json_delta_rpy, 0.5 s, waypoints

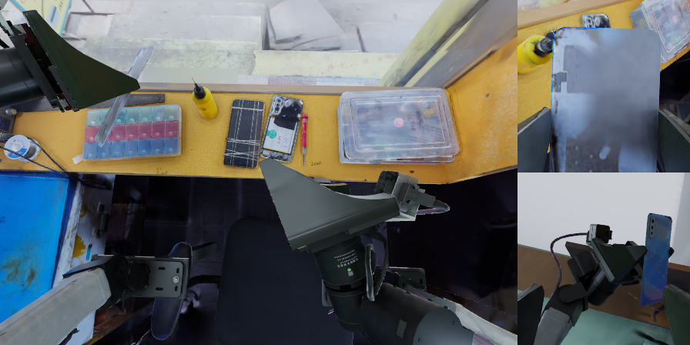R 178 -28 294, 89 38 25, 25 5 -97, 86. L 311 195 245, 58 -72 -39, -38 -66 65, 74. Camera 115 -21 570, 21 3 -98, 4 -100 -3

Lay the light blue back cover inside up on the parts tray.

{"right": {"position": {"x": 0.5, "y": -1.5, "z": -1.8}, "rotation": {"roll": -0.3, "pitch": 0.1, "yaw": -0.4}, "grip": 1.00}, "left": {"position": {"x": 10.8, "y": 77.8, "z": -113.1}, "rotation": {"roll": 34.5, "pitch": -8.5, "yaw": 1.7}, "grip": 0.78}}
